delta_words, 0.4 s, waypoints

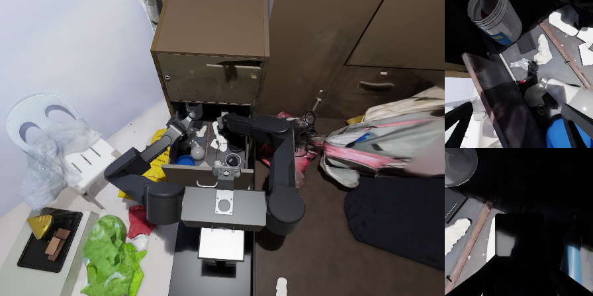R 15 1194 783, -20 87 45, 93 4 35, 45. L -191 1072 664, 5 82 58, 76 34 -55, 99. Camera 1278, 1 89 46, 100 -1 0

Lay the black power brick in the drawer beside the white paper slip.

R down 38 away 65 tipaway 3 cw 1 tipright 1 close 45 L close 1
